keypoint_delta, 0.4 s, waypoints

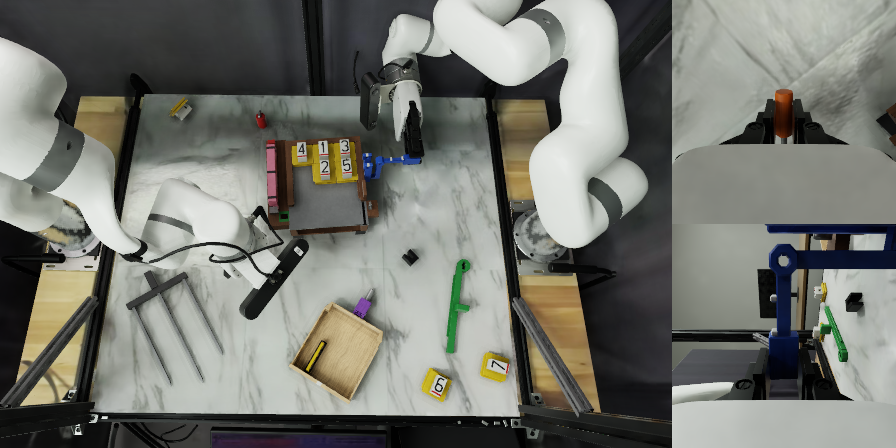R 170 860 460, 8 -1 -100, -1 100 -1, 22. L -188 941 245, 0 100 0, 63 0 78, 15. Camera 991, 0 94 33, 100 0 0

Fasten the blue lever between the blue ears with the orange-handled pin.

R490499501499506500499497501 L500500500491500489509500511
